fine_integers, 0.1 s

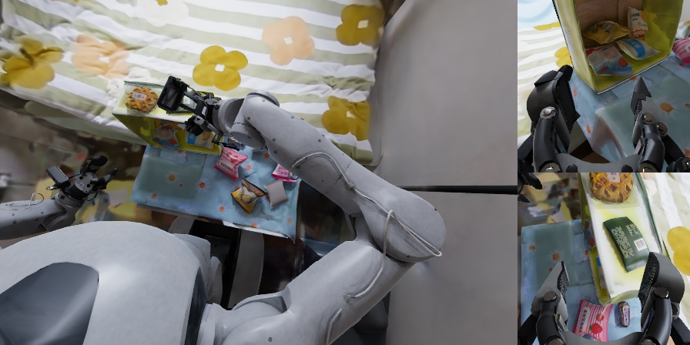R 413 38 335, 15 83 -54, 99 -17 0, 77. L 239 350 147, 84 -54 1, -54 -84 1, 55. Camera 215 -202 868, 14 3 -99, 19 -98 0
41301,3772,33462,-17713,-14913,-9750,7684,23898,35018,14724,18880,-5438,19073,5519

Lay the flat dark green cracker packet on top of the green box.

41178,3610,33445,-17716,-14806,-9800,7706,23902,35021,14734,18875,-5422,19090,5524
